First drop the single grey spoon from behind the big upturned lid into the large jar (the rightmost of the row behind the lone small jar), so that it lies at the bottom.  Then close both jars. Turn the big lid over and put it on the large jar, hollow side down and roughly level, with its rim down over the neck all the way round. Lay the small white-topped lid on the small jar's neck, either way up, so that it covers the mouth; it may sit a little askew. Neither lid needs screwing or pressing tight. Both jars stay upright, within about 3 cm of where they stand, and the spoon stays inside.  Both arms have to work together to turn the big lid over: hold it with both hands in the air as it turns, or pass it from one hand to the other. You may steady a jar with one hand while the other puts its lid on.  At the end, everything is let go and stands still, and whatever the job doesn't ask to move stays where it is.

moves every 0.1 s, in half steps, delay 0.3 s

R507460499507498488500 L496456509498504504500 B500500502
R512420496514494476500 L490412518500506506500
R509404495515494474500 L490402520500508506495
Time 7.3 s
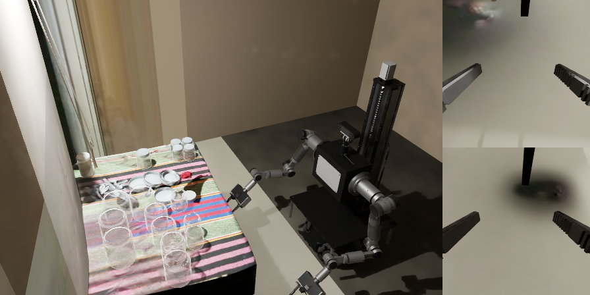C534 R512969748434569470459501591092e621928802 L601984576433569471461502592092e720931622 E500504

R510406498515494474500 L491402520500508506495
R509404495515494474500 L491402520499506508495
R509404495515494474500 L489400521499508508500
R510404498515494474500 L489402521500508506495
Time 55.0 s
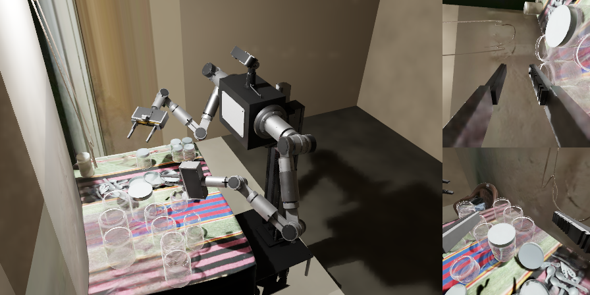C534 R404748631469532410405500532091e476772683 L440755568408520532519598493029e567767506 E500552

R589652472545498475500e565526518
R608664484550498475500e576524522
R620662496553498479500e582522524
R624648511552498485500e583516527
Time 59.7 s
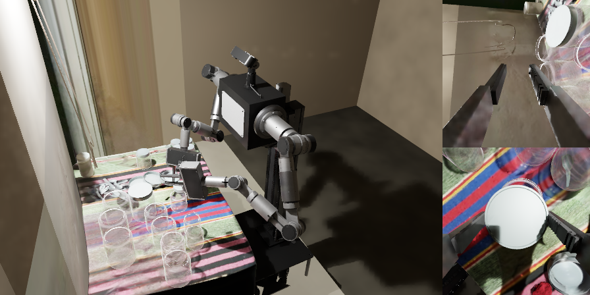C534 R450804609489594467406501533072e494773680 L440755568408520532519598493029e567767506 E500552

hold
hold
hold
R500504500
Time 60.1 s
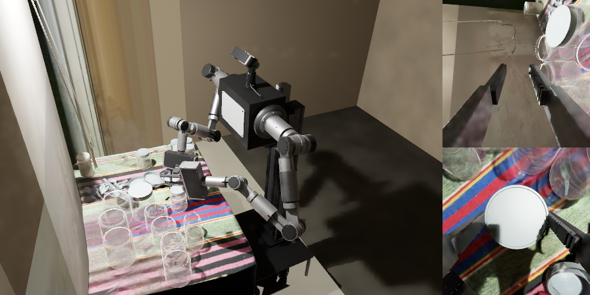C534 R449805608489594467406500533072e492772679 L440755568408520532519598493029e567767506 E500552

R500508500
R502508501
R500506500
R500508500e484508510
R500510500e483508512
R497510501
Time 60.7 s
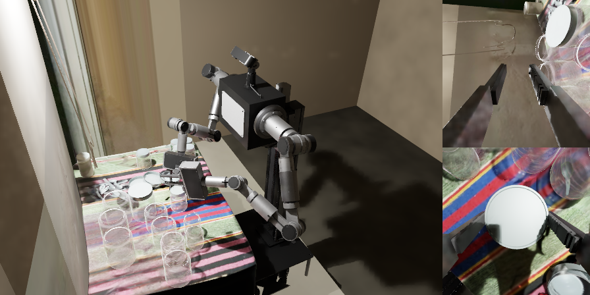C534 R449806608489594467406500533072e492773680 L440755568408520532519598493029e567767506 E500552

R500506500
R502506501
R500508500
R500510500
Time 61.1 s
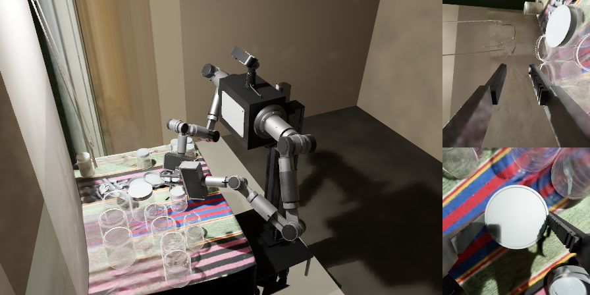C534 R449808608489594467406500533072e490774681 L440755568408520532519598493029e567767506 E500552

R500508500e489506508
R500500500
R500500500
R502500501
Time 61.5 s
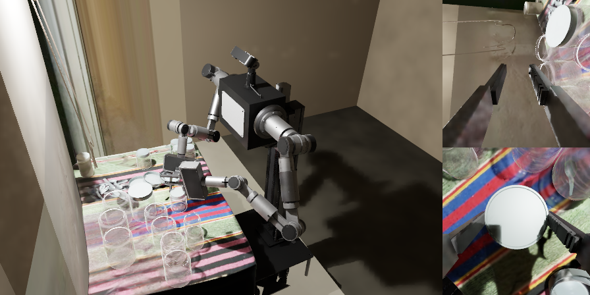C534 R449809607488593465406501533072e490774682 L440755568408520532519598493029e567767506 E500552

hold
R499498502
R499496502
hold
R502500501500500500519
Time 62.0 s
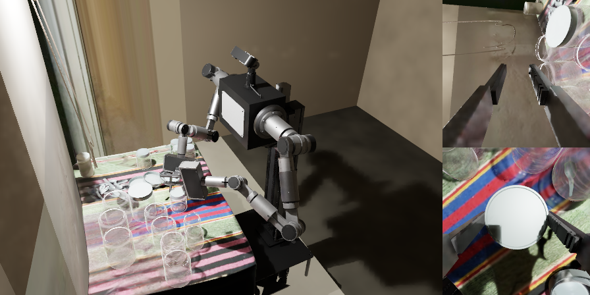C534 R449809607488593465406500533072e489775682 L440755568408520532519598493029e566767506 E500552

R502500501500500500519
R500500500500500500511
hold
hold
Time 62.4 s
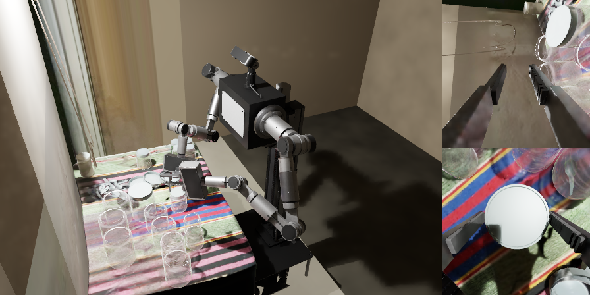C534 R449809607489593466406501533089e489774682 L440755568408520532519598493029e566767506 E500552

hold
R504460506
R506422514
R511418532
R518426551
R518430555
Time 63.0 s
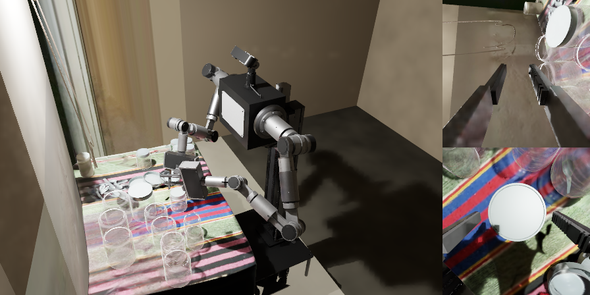C534 R451799610489594467406501533090e487773680 L440755568408520532519598493029e567767506 E500552

R518430555e470488492
R510460529e475492497
R502490505
hold
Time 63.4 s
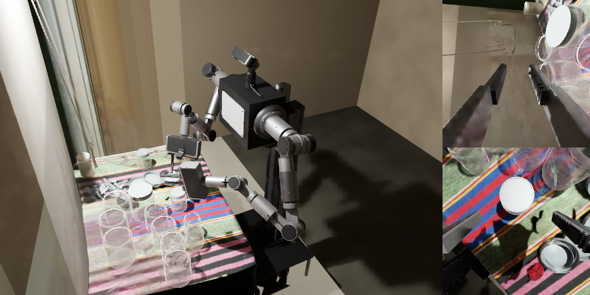C534 R454785621489594467406501533090e485771678 L440755568408520532519598493029e567767506 E500552

hold
hold
hold
hold
